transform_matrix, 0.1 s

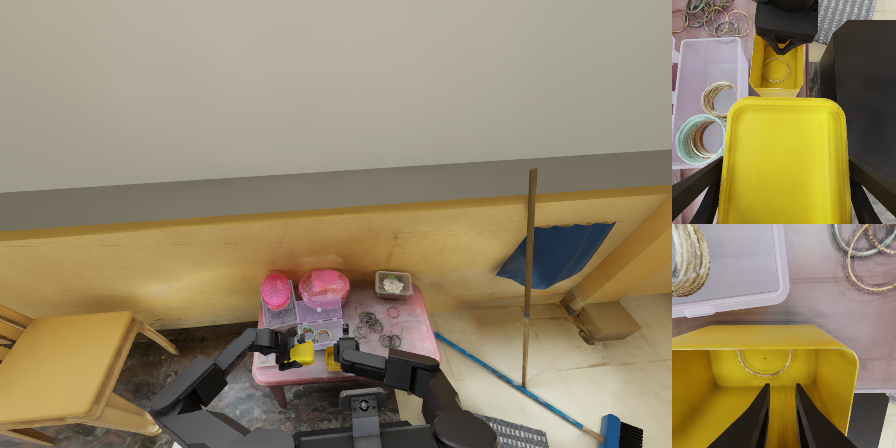R 382 5 58, 11 0 -99, -5 -100 -1, 19. L 373 186 168, 1 -58 -81, -100 -2 1, 89. Camera -49 53 1280, 70 -4 -71, -7 -100 -2
right matrix: 0.992 -0.046 0.114 0.382 -0.046 -0.999 0.001 0.005 0.114 -0.006 -0.993 0.058; gripper: 0.019
left matrix: 0.022 -1.000 0.009 0.373 -0.814 -0.023 -0.580 0.186 0.580 0.006 -0.815 0.168; gripper: 0.089

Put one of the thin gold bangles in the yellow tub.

right matrix: 0.984 -0.025 0.178 0.395 -0.026 -1.000 0.004 0.000 0.178 -0.009 -0.984 0.102; gripper: 0.020
left gripper: 0.048
